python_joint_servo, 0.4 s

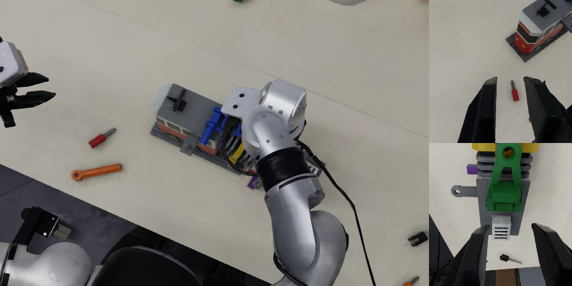R joints -132 -26 117 30 50 49 80, 327 -61 204, 1 -11 -99, 100 -8 2, 37. L joints -84 125 -70 3 -68 33 -69, 243 308 255, 57 -46 -68, -63 -78 0, 24. Camera 105 -42 946, 23 10 -97, 40 -92 0
right.servo_j([-2.308, -0.457, 2.038, 0.530, 0.877, 0.848, 1.399])
right.gripper.move(0.037)
left.servo_j([-1.467, 2.173, -1.215, 0.045, -1.192, 0.578, -1.211])
left.gripper.move(0.024)

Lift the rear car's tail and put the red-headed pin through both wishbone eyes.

right.servo_j([-2.317, -0.454, 2.046, 0.549, 0.856, 0.844, 1.413])
